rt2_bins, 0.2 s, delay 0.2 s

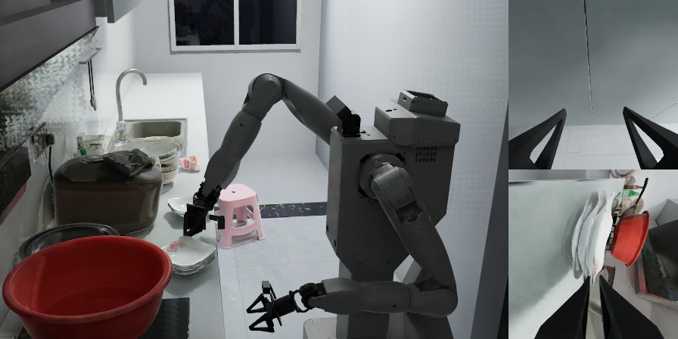R 654 121 69, 37 87 -32, 1 34 94, 15. L 454 241 -188, 93 -1 -37, -1 -100 -1, 89. Camera 601 1793 902, -9 -93 -34, -99 10 0

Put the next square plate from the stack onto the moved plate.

0 124 120 130 128 128 128 212 128 128 128 128 128 128 2
